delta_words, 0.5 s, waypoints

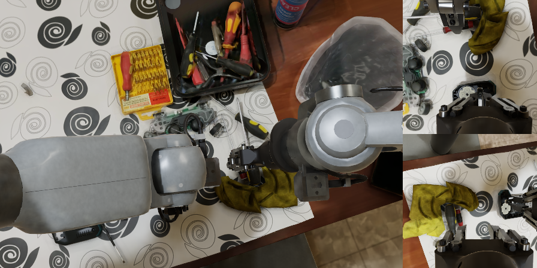R 70 892 123, -34 94 1, -94 -34 -11, 42. L -48 957 78, 1 100 0, 13 0 -99, 9. Camera 999, 0 98 20, 100 0 0

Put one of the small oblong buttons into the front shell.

R right 0 open 1 L left 3 down 17 tipaway 0 close 7
